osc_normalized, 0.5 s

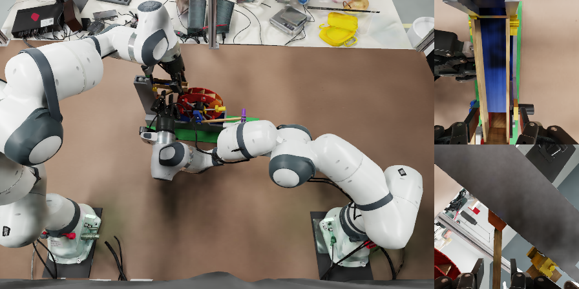R 475 189 209, 99 2 14, -12 65 75, 35. L 482 123 257, -2 -16 -99, 100 -8 -1, 57. Camera -186 -5 1092, 45 -1 -90, 1 -100 2

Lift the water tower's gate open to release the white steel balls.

[-0.035, -0.007, -0.003, 0.006, -0.007, -0.005, 0.20, -0.002, 0.001, -0.001, 0.000, 0.000, 0.000, -0.28]
